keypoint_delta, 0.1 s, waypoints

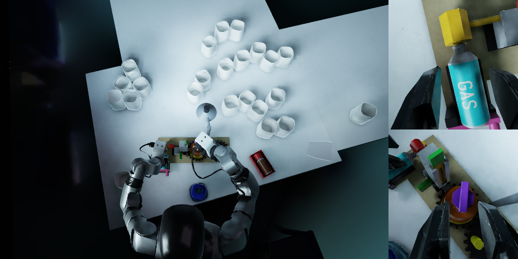R 25 981 271, -50 75 43, 62 -3 78, 26. L -152 1094 251, 9 88 46, 98 0 -20, 46. Camera 1150, 0 94 33, 100 0 0

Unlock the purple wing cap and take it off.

R496489498516509508524511500 L493488491517494501511494515
